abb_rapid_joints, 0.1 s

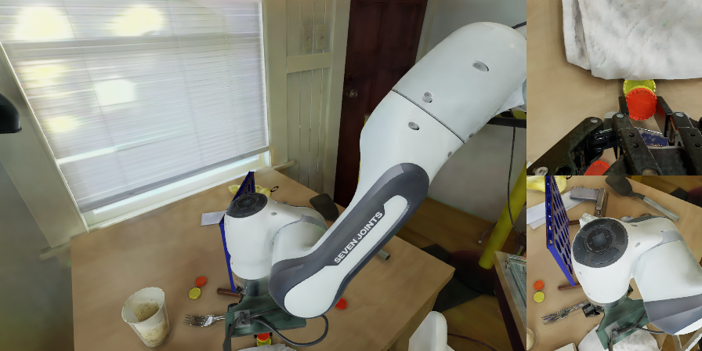R joints 19 43 1 -100 -2 142 79, 619 230 24, -1 0 -100, 84 54 -1, 30. Camera 429 522 601, 42 -78 -47, -89 -45 -7
MoveAbsJ [19.5,43.5,0.7,-99.7,-2.4,142.2,79.5], vmax, fine, tool0;
g_MoveTo 30.3;

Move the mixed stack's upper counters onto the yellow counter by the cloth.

MoveAbsJ [19.7,43.8,0.7,-100.0,-2.4,143.1,79.8], vmax, fine, tool0;
g_MoveTo 0.0;
